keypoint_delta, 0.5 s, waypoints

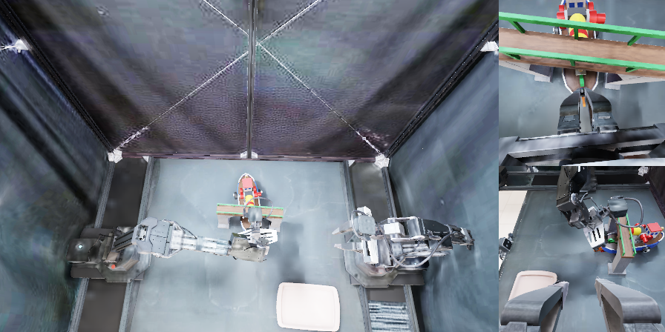R 272 927 218, -77 64 2, 3 0 100, 28. L 29 1179 312, -6 81 58, 99 -1 11, 7. Camera 1251, 1 90 44, 100 -1 0

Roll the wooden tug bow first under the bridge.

R500500500500500495500500504 L497499516494502497508501500
